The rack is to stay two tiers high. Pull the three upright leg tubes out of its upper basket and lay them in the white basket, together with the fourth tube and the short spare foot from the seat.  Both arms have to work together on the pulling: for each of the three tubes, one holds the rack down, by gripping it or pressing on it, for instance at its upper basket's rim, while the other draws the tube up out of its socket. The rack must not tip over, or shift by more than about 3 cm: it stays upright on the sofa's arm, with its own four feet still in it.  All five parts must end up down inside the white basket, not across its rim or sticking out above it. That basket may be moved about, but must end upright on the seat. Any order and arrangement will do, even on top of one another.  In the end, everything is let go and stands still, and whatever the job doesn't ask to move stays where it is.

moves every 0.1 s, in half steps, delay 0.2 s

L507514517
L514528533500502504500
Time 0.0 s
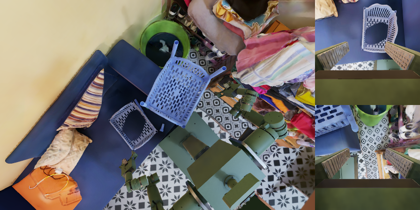C588 R623813292483596521574498568086e660798260 L447811162481595524573497568087e482795115

L527550554501502506492
L535566572501502506492
L542576582499504507489
L546582587499502509500
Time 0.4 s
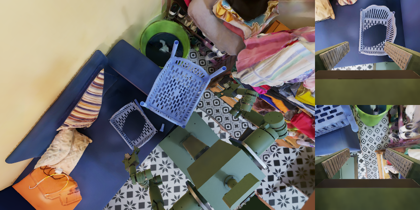C588 R623813292483596521574498568086e660798260 L451819173478594525574500568081e487798113

L547582589499502509492
L545582589499504509494
L545580589499504509491
L545580589499504509500
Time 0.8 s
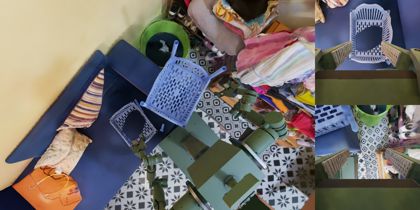C588 R623813292483596521574498568086e660798260 L460836193471592526575505566069e496802113

L543580590500502511491
L543580590500502511495
L541572585499504509493
L536566578499502507500
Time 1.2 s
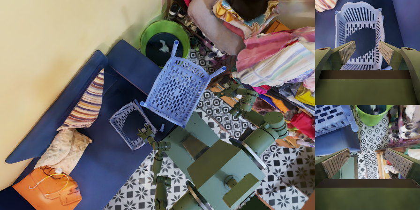C588 R623813292483596521574498568086e660798260 L471857216464589527576511564056e503801121

L526548561501502506495
L518532542
L509516520
hold
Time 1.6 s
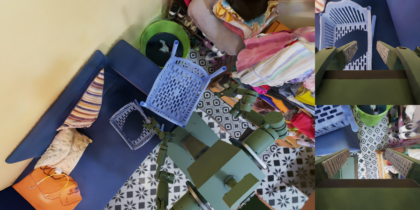C588 R623813292483596521574498568086e660798260 L477868229461588528577514563052e507798129

hold
hold
L490522507501500502489
L481544512501500502489
L478548514498500501491
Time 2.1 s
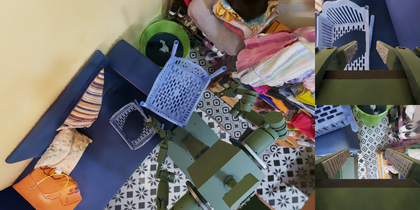C588 R623813292483596521574498568086e660798260 L477871231460587529577514563047e507797132

L476548515
L478546514
L478544514
L486524508500498500463
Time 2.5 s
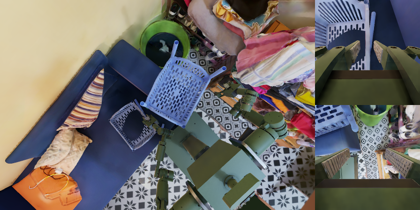C588 R623813292483596521574498568086e660798260 L472882234460587528577515562037e506794135

L496504502500498500463
L501500502500500500477
L500500500500500500488
L500500500500500500488
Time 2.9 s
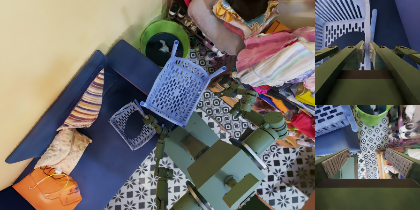C588 R623813292483596521574498568086e660798260 L471885236460587528576515563013e504793137

L500500500500500500488
hold
L484498483
L467496464
L456498447
L449500437
L446504434
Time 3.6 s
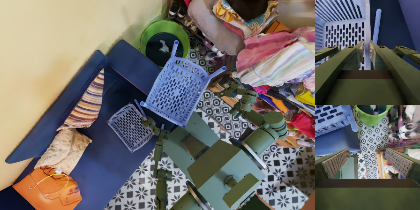C588 R623813292483596521574498568086e660798260 L464884229460587528576515563013e501796130

L446504436
L455502445
L463502455
L479502476500500500524
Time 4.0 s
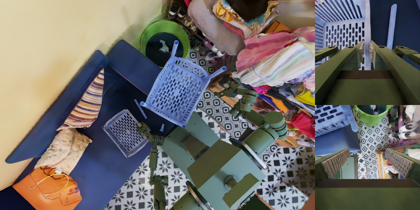C588 R623813292483596521574498568086e660798260 L453885216460587528576515563013e496800118

L495504493500500500524
L499502498500502500521
L500500500500500500505
hold
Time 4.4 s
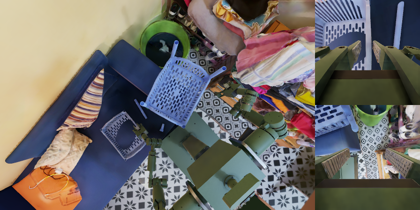C588 R623813292483596521574498568086e660798260 L450885213460587528576515563036e494801114

hold
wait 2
L500474500499502503500
L502448499495504504500
L511434504495504504500
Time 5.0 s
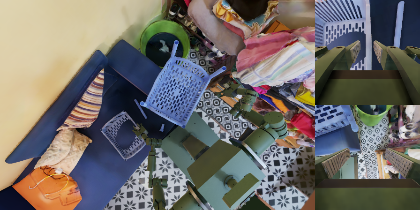C588 R623813292483596521574498568086e660798260 L450882212459587528576516563036e494801114

L516426511497506503500
L536458528503508497507
L556490544509508492507
L574512551514510487514
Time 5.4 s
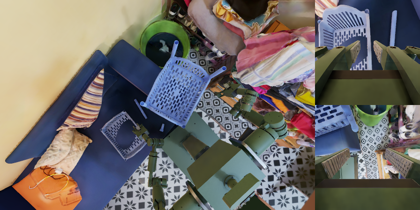C588 R623813292483596521574498568086e660798260 L455870215460587528579517559037e495801115

L587526561517512484510
L569524544512508486511
L550516531509506490506
L527508517505504496500
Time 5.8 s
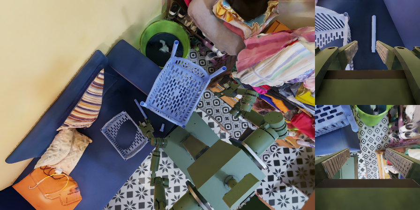C588 R623813292483596521574498568086e660798260 L471873227471587540584503554051e498802116

L504502500
hold
hold
hold
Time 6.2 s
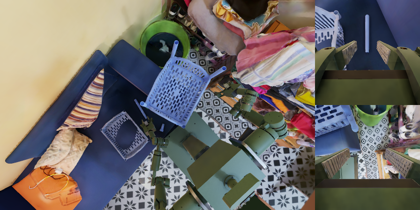C588 R623813292483596521574498568086e660798260 L474874229474587543585500553053e499802117

L499524507497500499500
L493544514497500497500
L485566522493500494500
L481588528491500493500
L483580527494500496494
L487576521495500498494
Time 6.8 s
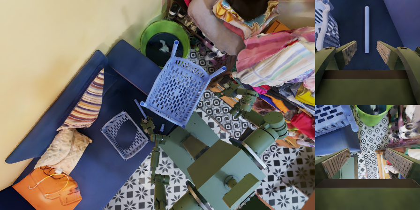C588 R623813292483596521574498568086e660798260 L472890233477590538585499552053e499798125

L492560512497500499493
L496540506
L498532501
L498526501
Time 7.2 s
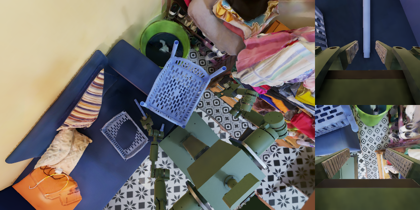C588 R623813292483596521574498568086e660798260 L470903236478591536585499552046e499792136

L498514501498500501460
L498502501498500501460
L499500503500500500468
L501500502500500500480
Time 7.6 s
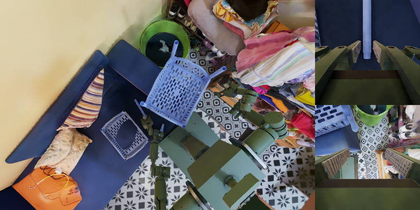C588 R623813292483596521574498568086e660798260 L470907236478591536585500552027e499790140

L500500500500500500480
L500500500500500500480
hold
L498476496
L497454493
L496426486501498497490
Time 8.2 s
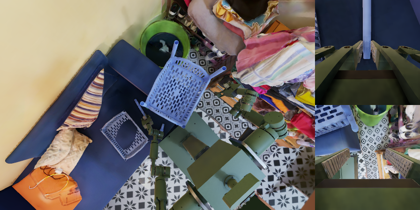C588 R623813292483596521574498568086e660798260 L470906236478591536585500552021e499790139

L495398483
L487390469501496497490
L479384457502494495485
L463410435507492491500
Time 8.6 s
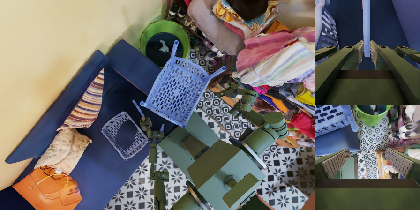C588 R623813292483596521574498568086e660798260 L468887232478591535584499554008e497796127

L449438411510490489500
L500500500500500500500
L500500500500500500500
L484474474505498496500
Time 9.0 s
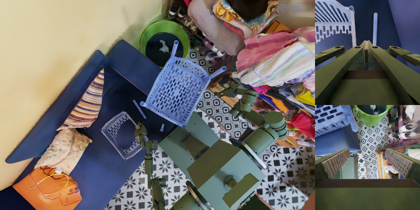C588 R623813292483596521574498568086e660798260 L462871221482591537581493558000e492801113

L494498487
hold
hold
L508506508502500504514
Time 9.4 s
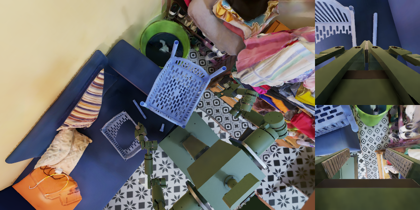C588 R623813292483596521574498568086e660798260 L461869219482591538581491558000e493801113

L515512515503500507510
L525520522507500510525
L532524528508502514517
L535526526506502515528
L533526527508502514519
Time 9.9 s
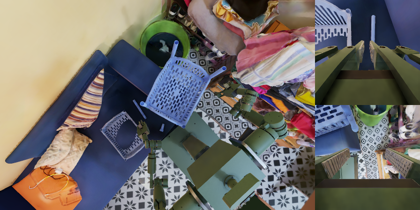C588 R623813292483596521574498568086e660798260 L465873224475587543582495557024e498802112

L527520523507502510521
L522516515503502507512
L512508508502500504507
L503502501
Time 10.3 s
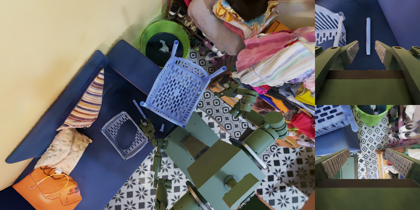C588 R623813292483596521574498568086e660798260 L471877229469582547583500556047e504804112

hold
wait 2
L495522509
L488544518
L481566528
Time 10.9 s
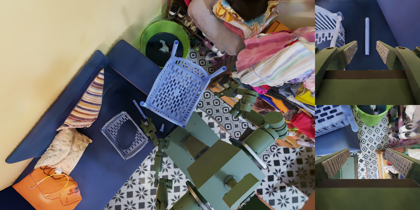C588 R623813292483596521574498568086e660798260 L471879230468582547583500556051e505804114

L476586534
L479580527
L485570520
L490552513500502500495
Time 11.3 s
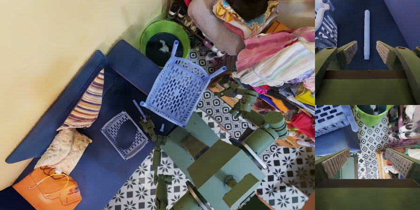C588 R623813292483596521574498568086e660798260 L468895236468582547583500556051e503800122

L494532507500502500495
L498526501500500500494
L498524501
L498514501501500502460
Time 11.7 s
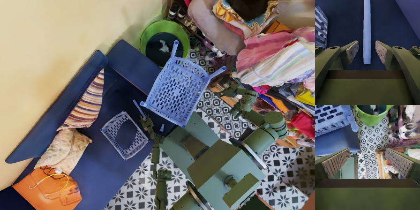C588 R623813292483596521574498568086e660798260 L466906238469582548583499556045e502796131

L498502501499500503460
L500500500500500500469
L501500502500500500480
L502502499500500500480
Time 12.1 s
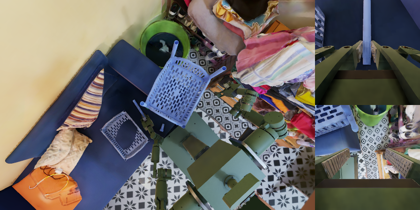C588 R623813292483596521574498568086e660798260 L466908238468582548583500556021e502794134

L500500500500500500480
hold
hold
hold
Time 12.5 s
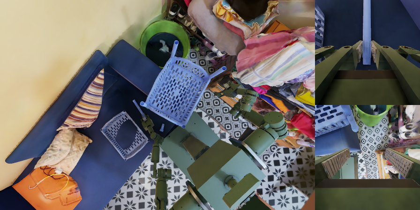C588 R623813292483596521574498568086e660798260 L466908238468582548583500556021e502795133

L499480498
L498458494
L496434486
L494412485497500499490
L493398479
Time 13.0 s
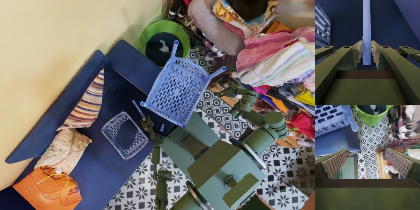C588 R623813292483596521574498568086e660798260 L465901237467582547583501556021e503798128

L489386474500498500490
L477406451503494497490
L467422434506494493490
L458450412509492490490
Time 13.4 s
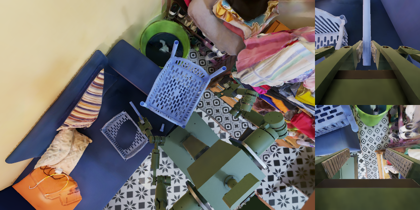C588 R623813292483596521574498568086e660798260 L462878231467583546582501557021e501802116

L451472397513488486490
L454498398512490486490
L458516407510492489490
L468550425507496491490
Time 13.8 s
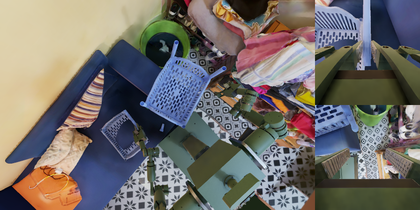C588 R623813292483596521574498568086e660798260 L453868212471581551577488562021e497805096

L476580439504500494490
L482594453
L487602464498502496490
L494586481
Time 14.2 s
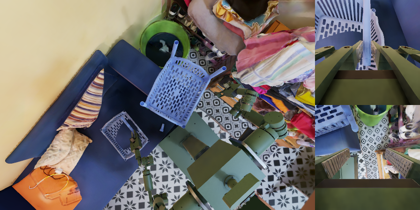C588 R623813292483596521574498568086e660798260 L446880197475580555575480563021e496803080

L498570494
L500552500
L500536500
L500532500
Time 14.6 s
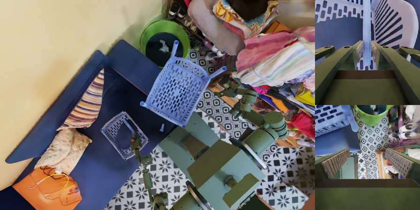C588 R623813292483596521574498568086e660798260 L445899194477580555575479563021e497804082

L500532500
L498518501500500500514
L498506501500500500514
L500502500500500500513
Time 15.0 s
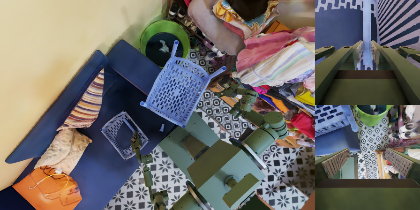C588 R623813292483596521574498568086e660798260 L445905194477580555575479563021e498804084

L500500500500500500505
hold
hold
L502480499
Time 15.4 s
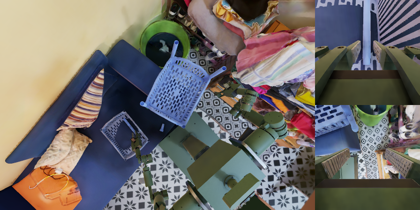C588 R623813292483596521574498568086e660798260 L445905194477580555575479563033e498804084

L505458496499502503500
L507430491497506503500
L508408488497508503500
L518400492496512506500
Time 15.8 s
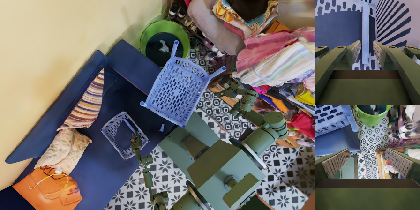C588 R623813292483596521574498568086e660798260 L445898193476581554576481562033e497804081

L530398494493516505500
L555420500489526505505
L578446510485536506505
L597468517481544506509
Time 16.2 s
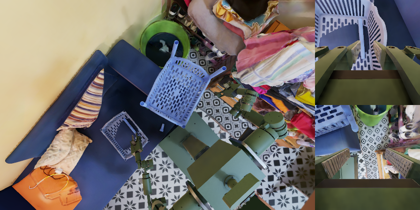C588 R623813292483596521574498568086e660798260 L453875191481583552585488551034e491801075

L610482522479550507507
L610484527481550506510
L613488525478548505507
L614490527479548507510
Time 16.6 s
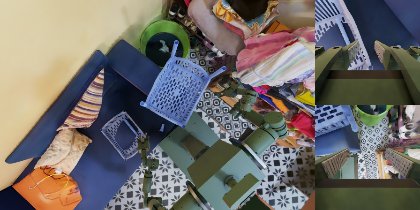C588 R623813292483596521574498568086e660798260 L474871194493590543598497522043e485800082

L616492531481550506507
L607502530486542502506
L599512532491534499500e560516563
L576516524496522500500e571520539
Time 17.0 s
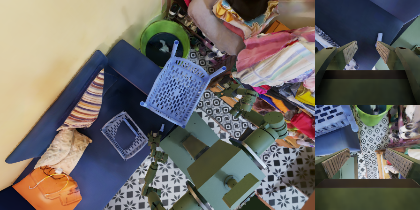C588 R623813292483596521574498568086e660798260 L500870199503596529599502485052e484800101

L558516519498512496500
L527508508499508498500
L503500503e513504501
Le514504498
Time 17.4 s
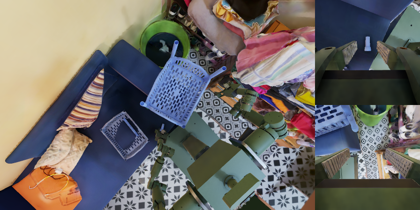C588 R623813292483596521574498568086e660798260 L515874204508597525595500469053e494802110

hold
hold
hold
hold
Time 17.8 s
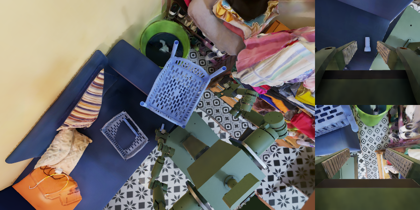C588 R623813292483596521574498568086e660798260 L515873204508597525595500469053e496803110

hold
L502524504
L503546507
L507574510500498500500e543510499
L508596514e554512505
L512592508497498499495
L507584506497498499495
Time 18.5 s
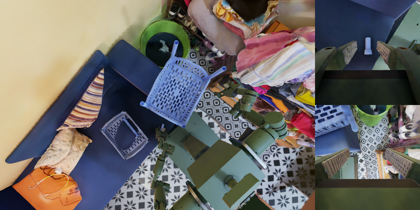C588 R623813292483596521574498568086e660798260 L515886207508596525595501470053e500804110

L502564506500500500493
L501544502e521502508
L500534500e523502508
L502530499
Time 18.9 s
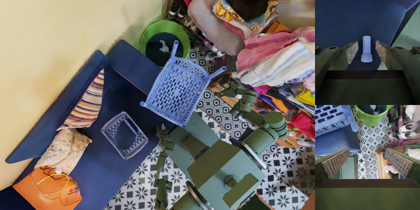C588 R623813292483596521574498568086e660798260 L516904208508597525595500470046e505804113

L500516500500500500460
L500504500500500500460
L500502500500500500468
L500500500500500500479
